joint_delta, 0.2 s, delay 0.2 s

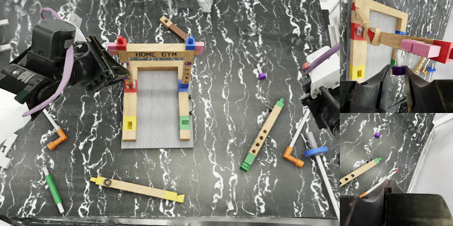R joints -5 61 55 -30 -10 -39, 323 -330 236, 82 9 -57, 40 -81 44, 0. L joints -21 90 70 -22 13 -55, 377 89 191, 59 -46 -66, 23 -69 68, 18. Camera 61 -27 803, 34 0 -94, 4 -100 2

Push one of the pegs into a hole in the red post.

L507517513506503506487
